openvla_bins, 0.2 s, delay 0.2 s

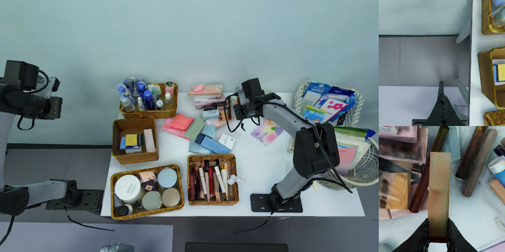R 225 -59 1018, -13 8 99, 96 -23 15, 18. L -438 -49 764, -1 8 100, 100 2 1, 0. Camera 950, 2 -46 -89

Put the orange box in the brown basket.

128 132 137 126 129 128 34 128 128 128 128 128 128 0
